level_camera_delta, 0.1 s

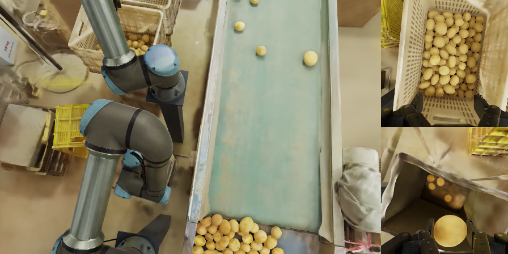R -231 1275 118, 0 100 0, -11 0 99, 48. L -371 1060 878, 0 100 -1, 6 1 100, 75. Camera 1526, 0 97 25, 100 0 0

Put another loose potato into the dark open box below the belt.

R500500500500500500467 L500500500500500500499
